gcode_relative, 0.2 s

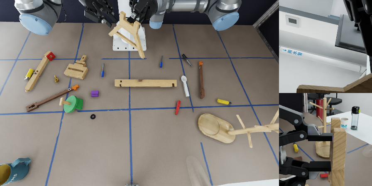R 307 -70 362, 53 70 -48, 80 -59 1, 36. L 357 6 386, 80 -59 2, -12 -20 -97, 39. Camera 807 5 703, -41 7 -91, 6 100 5

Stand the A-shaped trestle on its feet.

T1 G91 G1 X1.9 Y2.8 Z-2.3 A0.2 B-0.4 C-0.4 S36.0
T2 G91 G1 X0.0 Y0.0 Z0.0 A0.0 B0.0 C0.0 S1.8
